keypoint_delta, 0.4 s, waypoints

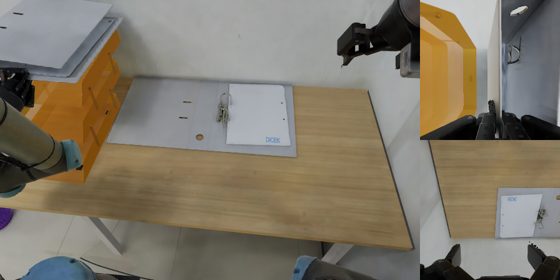R 278 346 448, 5 88 48, -99 0 11, 87. L -504 478 637, 8 0 100, 0 -100 0, 5. Camera 774, -4 78 62, 100 5 0

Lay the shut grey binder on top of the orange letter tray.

L471528506496498500496489501
